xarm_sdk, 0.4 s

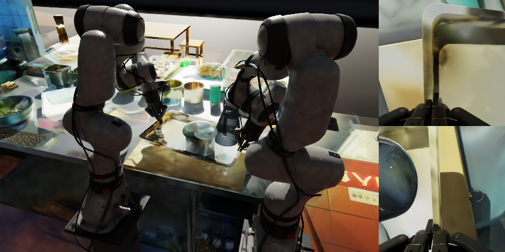R 376 -131 95, 5 33 -94, -18 -93 -33, 6. L 487 296 93, -8 -29 -95, -17 -94 30, 5. Camera -651 -212 865, 80 25 -54, 29 -96 0
right.set_servo_cartesian([376.1, -130.9, 95.4, -160.5, 0.7, -10.7])
right.set_gripper_position(54)
left.set_servo_cartesian([486.8, 296.2, 93.1, 162.5, 1.4, -10.6])
left.set_gripper_position(48)

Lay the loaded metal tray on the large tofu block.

right.set_servo_cartesian([367.8, -141.1, 88.9, -161.7, -0.2, -11.1])
right.set_gripper_position(0)
left.set_servo_cartesian([483.1, 287.8, 89.5, 161.0, 0.1, -11.1])
left.set_gripper_position(0)
